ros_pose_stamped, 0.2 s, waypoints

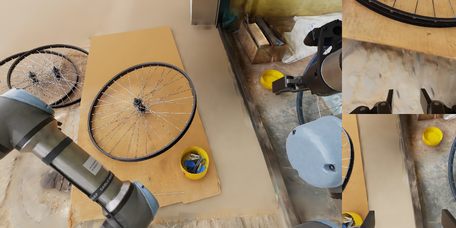R 379 -291 446, 48 -2 -88, -1 -100 2, 88. L 535 640 9, 6 -62 -78, -93 -31 18, 40. Camera 13 3 871, 57 6 -82, 3 -100 -5
right_pose: {position: {x: 0.3786, y: -0.2913, z: 0.4461}, orientation: {x: 0.969, y: -0.002, z: 0.247, w: 0.009}}
right_gripper: {position: 0.0876}
left_pose: {position: {x: 0.5347, y: 0.6396, z: 0.0086}, orientation: {x: 0.782, y: -0.530, z: 0.208, w: 0.255}}
left_gripper: {position: 0.0399}

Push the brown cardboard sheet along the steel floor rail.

left_pose: {position: {x: 0.6077, y: 0.6252, z: 0.0160}, orientation: {x: 0.721, y: -0.625, z: 0.226, w: 0.197}}
left_gripper: {position: 0.0395}
